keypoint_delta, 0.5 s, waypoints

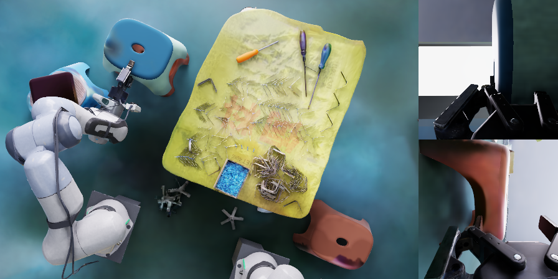R 519 1798 -620, 40 20 89, 7 -98 18, 88. L -307 1676 303, 42 2 91, 1 100 -3, 46. Camera 1592, 0 100 0, 100 0 0

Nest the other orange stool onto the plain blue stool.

R527539555500491505500499499 L500571505505454500507535496
